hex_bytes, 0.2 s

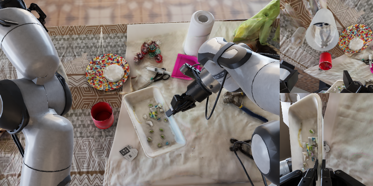R 114 951 402, -68 65 -35, 63 75 17, 8. L -365 788 615, 36 88 -30, 65 -1 76, 88. Camera 1112, 0 89 45, 100 0 0

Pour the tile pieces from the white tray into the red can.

85D73B8607D37A37E8FFF800800800800800800014
